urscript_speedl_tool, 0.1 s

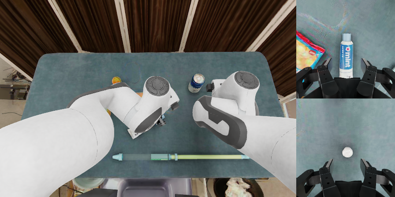R 278 754 228, 0 100 -1, 100 0 0, 54. L 24 753 216, 0 100 1, 49 1 -87, 58. Camera 859, -1 93 38, 100 1 0

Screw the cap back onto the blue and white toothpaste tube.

speedl(in_tool([0.005, 0.005, 0.144, 0.00, 0.00, 0.00]), a=5) # right
rq_move(92) # right
speedl(in_tool([0.001, -0.001, 0.142, 0.00, 0.00, 0.00]), a=5) # left
rq_move(81) # left
